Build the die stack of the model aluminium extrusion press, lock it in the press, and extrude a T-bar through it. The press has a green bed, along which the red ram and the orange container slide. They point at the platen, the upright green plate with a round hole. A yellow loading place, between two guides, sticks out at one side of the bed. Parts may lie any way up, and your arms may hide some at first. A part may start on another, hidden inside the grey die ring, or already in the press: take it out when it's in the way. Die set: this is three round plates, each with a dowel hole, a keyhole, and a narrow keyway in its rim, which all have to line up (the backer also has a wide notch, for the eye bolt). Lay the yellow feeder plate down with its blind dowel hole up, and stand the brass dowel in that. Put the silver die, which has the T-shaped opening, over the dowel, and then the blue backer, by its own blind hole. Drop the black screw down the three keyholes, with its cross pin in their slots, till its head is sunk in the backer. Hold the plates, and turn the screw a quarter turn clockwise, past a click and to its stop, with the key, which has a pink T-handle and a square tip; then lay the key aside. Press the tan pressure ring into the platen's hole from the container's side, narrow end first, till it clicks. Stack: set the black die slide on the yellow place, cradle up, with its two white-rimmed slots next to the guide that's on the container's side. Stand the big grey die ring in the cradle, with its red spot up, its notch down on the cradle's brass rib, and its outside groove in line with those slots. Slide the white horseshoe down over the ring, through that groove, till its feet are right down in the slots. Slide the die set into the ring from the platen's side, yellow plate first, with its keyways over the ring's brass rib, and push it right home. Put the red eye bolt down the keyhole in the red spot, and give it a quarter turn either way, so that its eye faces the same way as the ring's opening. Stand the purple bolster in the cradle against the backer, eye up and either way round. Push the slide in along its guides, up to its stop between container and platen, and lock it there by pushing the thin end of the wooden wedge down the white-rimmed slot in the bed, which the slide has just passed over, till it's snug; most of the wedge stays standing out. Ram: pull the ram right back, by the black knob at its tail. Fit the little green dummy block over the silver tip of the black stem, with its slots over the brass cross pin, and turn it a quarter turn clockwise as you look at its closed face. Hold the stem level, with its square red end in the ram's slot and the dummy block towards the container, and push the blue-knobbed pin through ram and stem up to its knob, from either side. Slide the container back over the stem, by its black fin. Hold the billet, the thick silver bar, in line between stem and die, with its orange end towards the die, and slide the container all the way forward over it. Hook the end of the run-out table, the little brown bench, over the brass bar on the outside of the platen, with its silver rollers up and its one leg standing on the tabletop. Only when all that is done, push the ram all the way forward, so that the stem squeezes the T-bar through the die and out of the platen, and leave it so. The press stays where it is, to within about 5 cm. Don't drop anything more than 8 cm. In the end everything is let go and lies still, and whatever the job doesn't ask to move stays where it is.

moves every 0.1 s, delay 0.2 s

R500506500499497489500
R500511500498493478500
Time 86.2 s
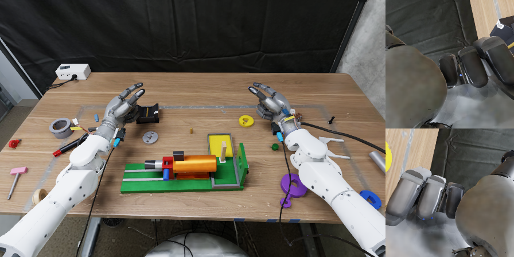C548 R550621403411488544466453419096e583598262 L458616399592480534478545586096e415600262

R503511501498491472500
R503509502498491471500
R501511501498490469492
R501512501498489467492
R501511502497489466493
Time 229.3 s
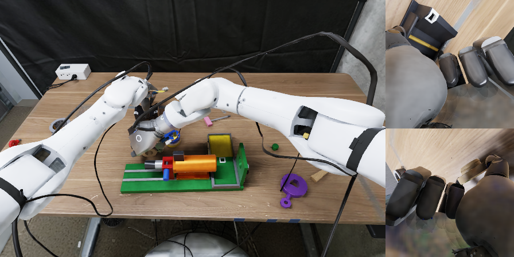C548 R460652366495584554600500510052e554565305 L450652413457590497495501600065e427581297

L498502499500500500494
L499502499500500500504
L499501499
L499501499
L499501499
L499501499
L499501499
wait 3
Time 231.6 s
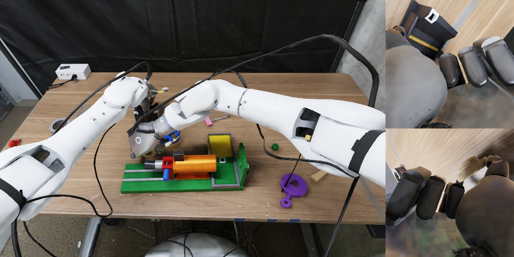C548 R460652364495584554600500510052e555566305 L450652413458591498495500600065e427581297

R499500499500500500495
R499500499500500500505
hold
hold
hold
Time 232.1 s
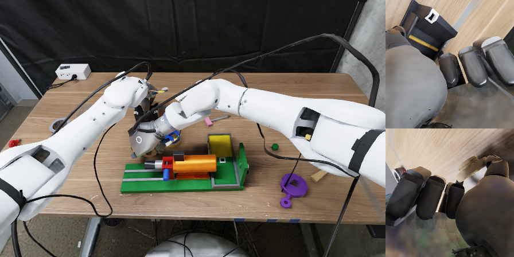C548 R460652364495584554600500510051e556566305 L450652413458591498495500600065e427581297

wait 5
R500493500 L499494500
R500486500 L499487500
R506478506501501500500 L506478499499501500500
R514475513503502501500 L514471499500503499500
R530478518507506503500 L530472495500508499500
R544483520510509505500 L540478490498511499500
R557487511511516508500 L549483484497513499500
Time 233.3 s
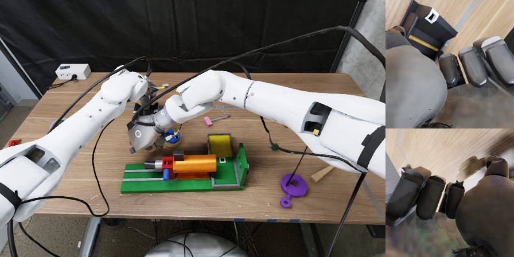C548 R462644366495582556600501508051e562565304 L452647410457590495497505600065e425581296

R562487501512521510500 L552481482497514499500
R560489489510525511500 L558479481496515499500
R557492483507528511500 L559479480496516499500
R551494477504530511500 L560477482497516498500
R548495475502532510500 L559478481497515499500
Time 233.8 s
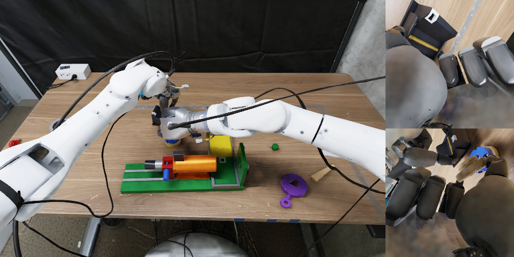C548 R487633370506568573595518475051e593574287 L474642398456589495519515597065e427581297

R542495473500532510500 L559478480496515499500
R538495472499532510500 L561478479496516498500
R534495472497532509500 L558478481496515499500
R530495470495532509500 L555480481496514499500e523482515
R523493470495531510500 L551480483497513499500e522481514
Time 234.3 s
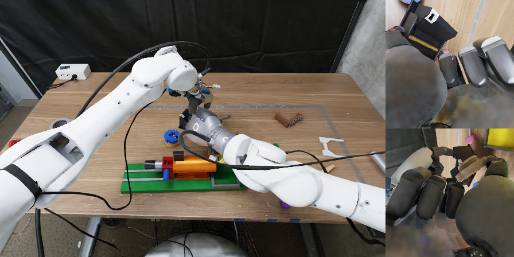C548 R511628361536568564561534429051e602584265 L500636385456590497543524587065e436578301

R520493469495529510500 L545481487498512500500
R515495468494526509500 L542483487498511499500
R511496467495523508500 L541483487498511499500
R504502474496516506500e467525468 L526487493499507499500
R499509479497509504500e469523460 L513489500
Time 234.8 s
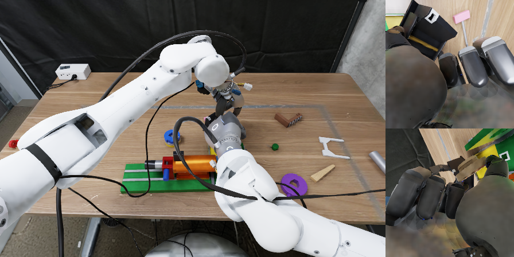C548 R525624347554578533511533406051e592596255 L521631375455589499560531574065e446571306

R500519486497505502500 L504493503
R500526492498502501500 L504493503
R501524499e488507475 L505493503
R500523499e486508473 L505493502
R501525496 L504495501
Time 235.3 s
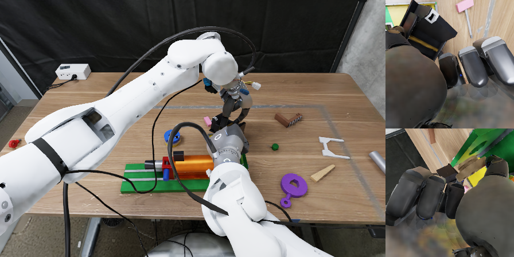C548 R525629340553581525499531405051e582604243 L525629373455590500563531571065e449569307

R501525497 L503497501
R501514500 L502498501e497495503
R500505500e494502492 Le497496503
Re494502493 L496500502
L498500501
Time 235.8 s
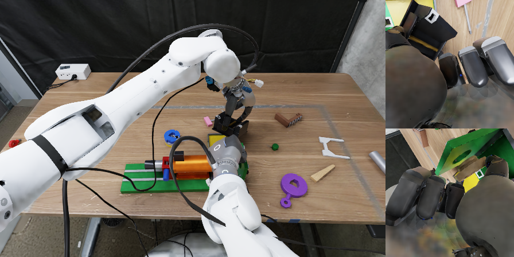C548 R525638340554581525498530405051e578606236 L527628373457590501564530571065e449568307

hold
hold
hold
hold
hold
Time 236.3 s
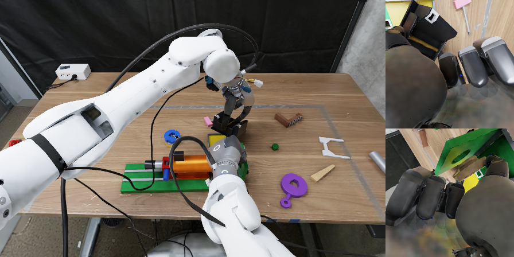C548 R525639340554581524498530405051e577606234 L526628374456590501564530571065e449568308

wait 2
R501500501
R502501502502501500500
R503502503503501500500e495502489
R502504501503501501500e493502486
R502505498
R502504497
R501501498
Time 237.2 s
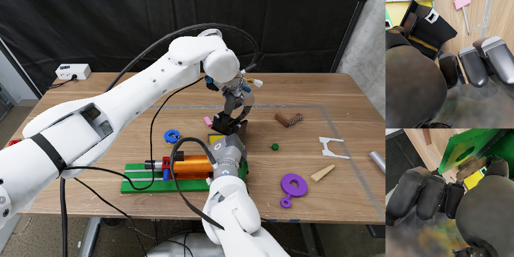C548 R526638342553580528497535406051e575606232 L526628374456590501564530571065e449567308

hold
R503501499
R506501499
R506501499
R506501500
R505501500e499500492
R506500500e499500490
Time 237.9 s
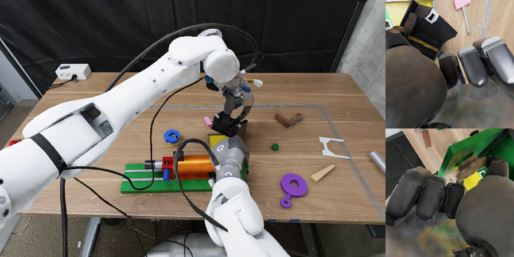C548 R527639341553580527496534406051e576606230 L526628374456590501564530571065e449567308

R506501498
R506500499
R507500499
R507501500
R506501500
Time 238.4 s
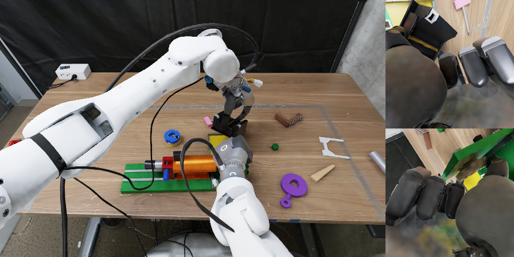C548 R530639341553580527496534406051e576606228 L526628374456590501564530571065e449567308

R506501500e500500494
R506501499e499500493
R506501499
R507501499
R508501500
